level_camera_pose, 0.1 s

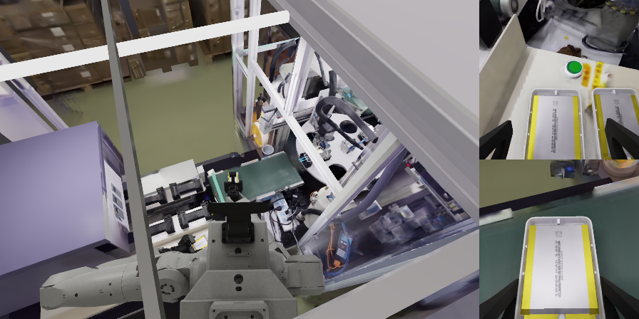R -35 1373 713, -3 63 78, 100 -1 4, 68. L -235 1394 333, 64 62 45, 57 0 -82, 80. Camera 1599, 0 84 54, 100 0 0
R491843428497563578600499504068 L441849333564562545557500418080

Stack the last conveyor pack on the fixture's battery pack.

R491843428497563578600499504050 L441849333564563544557500418081
